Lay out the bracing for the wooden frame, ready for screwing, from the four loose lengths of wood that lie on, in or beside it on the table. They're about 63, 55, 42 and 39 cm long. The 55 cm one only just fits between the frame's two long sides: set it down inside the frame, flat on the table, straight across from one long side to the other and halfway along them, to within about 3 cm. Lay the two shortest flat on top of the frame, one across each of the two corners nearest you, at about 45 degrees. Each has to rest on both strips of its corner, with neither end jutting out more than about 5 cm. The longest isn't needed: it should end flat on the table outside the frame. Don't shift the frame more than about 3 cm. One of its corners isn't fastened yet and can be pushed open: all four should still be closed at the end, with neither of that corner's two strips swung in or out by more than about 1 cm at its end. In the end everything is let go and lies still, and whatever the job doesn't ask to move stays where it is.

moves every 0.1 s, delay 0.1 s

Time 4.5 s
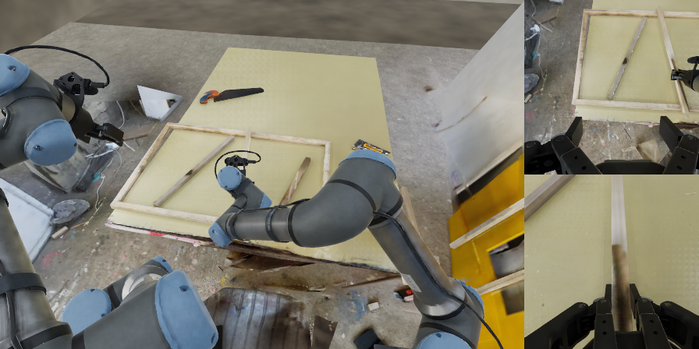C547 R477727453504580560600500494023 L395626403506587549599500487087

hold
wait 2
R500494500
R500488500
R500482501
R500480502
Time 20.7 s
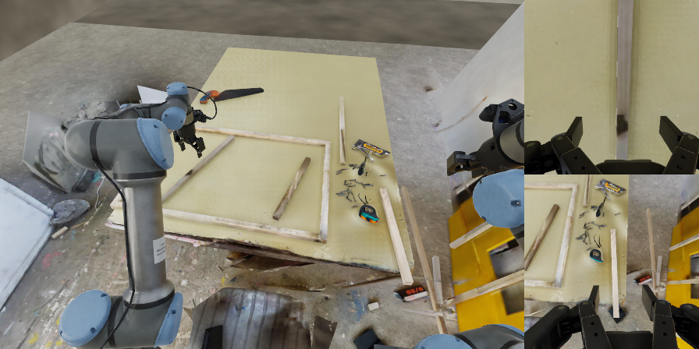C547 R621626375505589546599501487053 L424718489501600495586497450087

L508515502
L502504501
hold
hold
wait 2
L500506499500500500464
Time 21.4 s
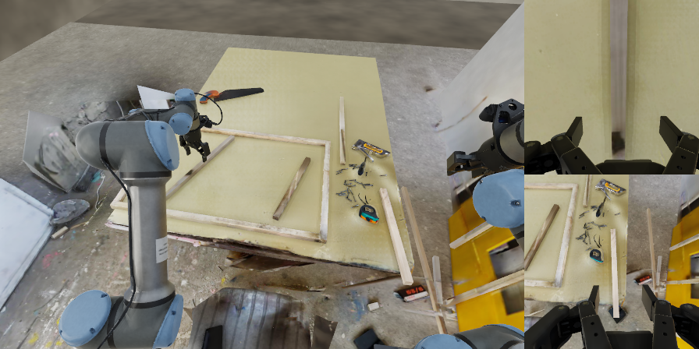C547 R621626375505589546599501487053 L427724490500600494586497449087

L500512499500500500464
L500517498500500500465
L500518498500500500480
L500513498500500500495
L500513498
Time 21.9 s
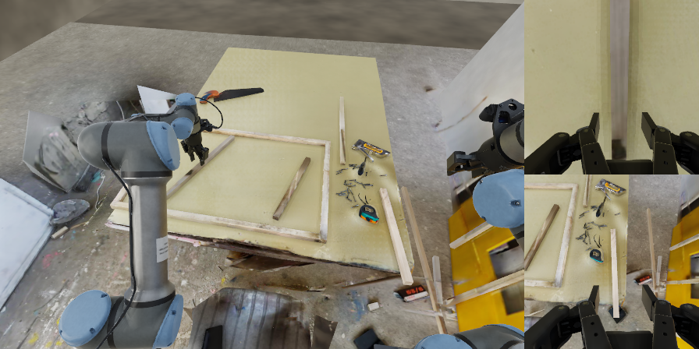C547 R621626375505589546599501487053 L427729490500600494586497449051

L500514498
L500518498
L500516498
L500512499
L500508499
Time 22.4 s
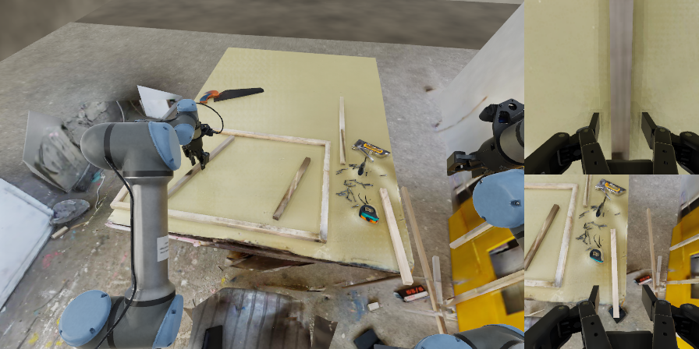C547 R621626375505589546599501487053 L427736489500600494586497449051

L500504499499500500460
L500502499500500500460
L500501499500500500460
L500500500500500500464
L500499500500500500477
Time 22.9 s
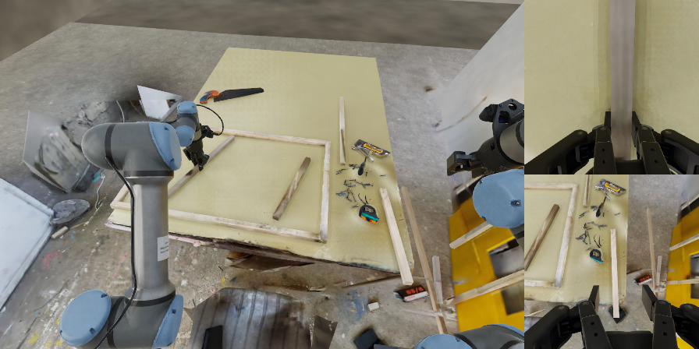C547 R621626375505589546599501487053 L427737489500600494586497449023

L500499500500500500477
L500500500500500500477
hold
hold
hold
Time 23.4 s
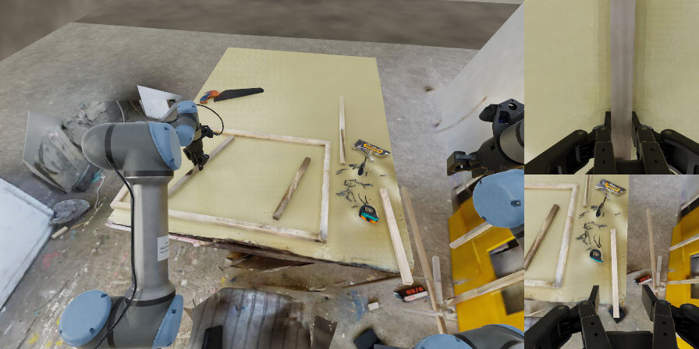C547 R621626375505589546599501487053 L427737489500600494586496449023

hold
L500494500
L500488501
L500483501
L500480502
L500483502
L500482502
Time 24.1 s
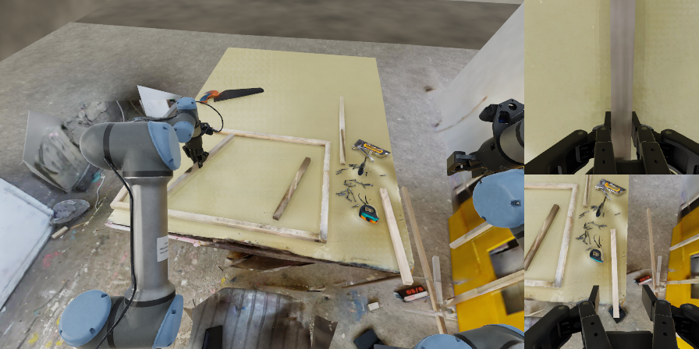C547 R621626375505589546599501487053 L427733489500600493586496449023

L500482502
L500480502
L500480502
L500483502
L500488501
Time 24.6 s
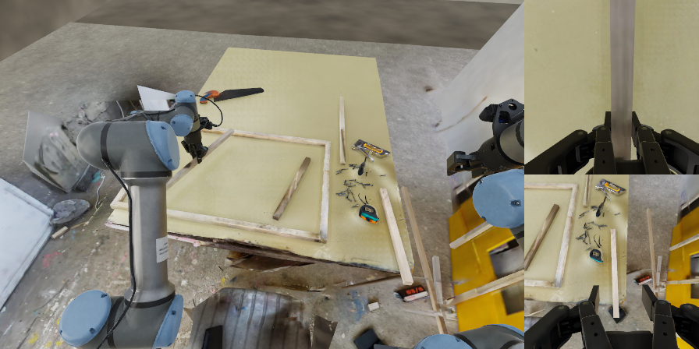C547 R621626375505589546599501487053 L427726490500600493586496449023

L500494501
L500497500
L500497500
L500497500
L500497500
L500498500
L500498500
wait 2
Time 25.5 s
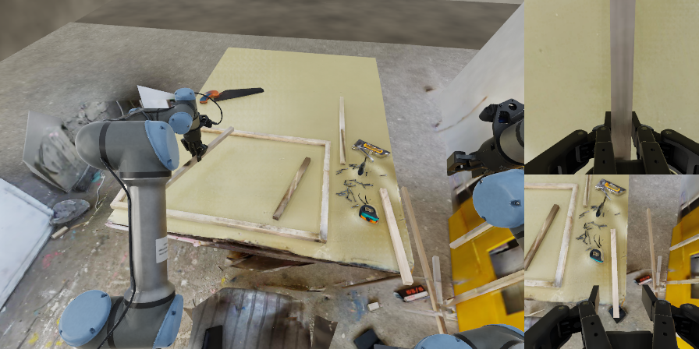C547 R621626375505589546599501487053 L427724490500600494586496449023

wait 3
L512500500
L540499497500497501490
L575499493500494501490
L597501487500491501490
L595502484500492500490
L569502486500494500490
